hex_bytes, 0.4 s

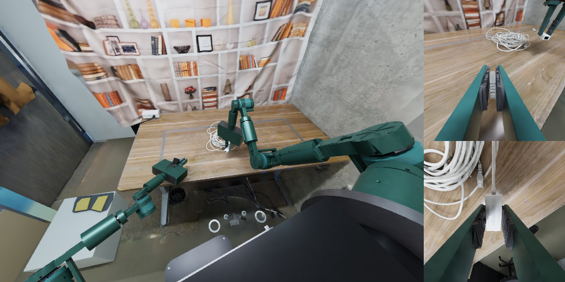R 107 635 578, 0 100 1, 79 1 -61, 21. L -156 643 480, 43 37 82, 89 -1 -45, 9. Base. Head -24 45. Camera 726, 0 71 71, 100 0 0

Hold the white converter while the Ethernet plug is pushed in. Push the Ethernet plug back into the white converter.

41D4B18107F97F67DEFFF84A90184A7B57BD7E6FFF800800800800800
